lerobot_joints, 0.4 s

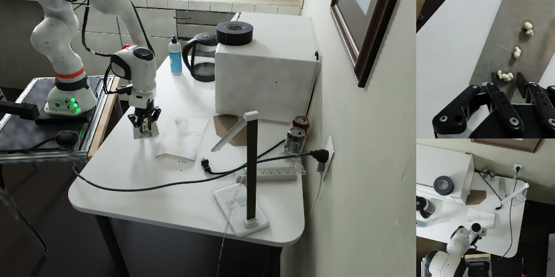R joints -6 13 -21 -157 11 162 21, 303 -175 21, -12 7 -99, 86 51 -7, 36. Camera 497 -1176 795, 5 76 -64, 100 -7 0
{"j1.pos": -6.0, "j2.pos": 13.2, "j3.pos": -20.8, "j4.pos": -156.9, "j5.pos": 11.5, "j6.pos": 162.2, "j7.pos": 21.3, "grip.pos": 41}

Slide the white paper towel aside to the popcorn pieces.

{"j1.pos": -3.4, "j2.pos": 7.5, "j3.pos": -22.6, "j4.pos": -151.2, "j5.pos": 0.2, "j6.pos": 150.6, "j7.pos": 14.3, "grip.pos": 45}
